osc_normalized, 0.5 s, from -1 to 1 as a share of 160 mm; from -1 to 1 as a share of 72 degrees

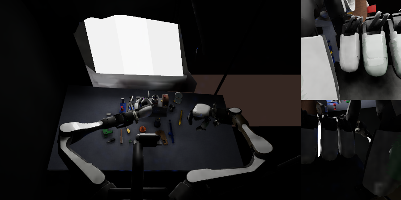R 350 -275 174, -51 50 -70, -70 -71 1, 31, tips 30 101 70, 32 45 75, 19 75 5, 35 73 -7, 50 72 -24. L 541 24 165, 77 -6 -64, 0 -100 9, 9, tips 39 -94 63, 37 -59 67, 19 -76 8, 34 -74 -5, 46 -74 -24. Camera -130 -3 1137, 57 -1 -82, 0 -100 2

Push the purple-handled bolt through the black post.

[0.000, 0.000, 0.000, 0.000, 0.000, 0.000, 0.41, 0.000, 0.000, 0.000, 0.000, 0.000, 0.000, 0.000, 0.000, 0.000, 0.000, 0.000, 0.000, 0.000, 0.000, 0.000, -0.018, -0.009, -0.021, 0.001, 0.004, -0.001, 1.00, 0.000, 0.000, 0.000, 0.000, 0.000, 0.000, 0.000, 0.000, 0.000, 0.000, 0.000, 0.000, 0.000, 0.000, 0.000]
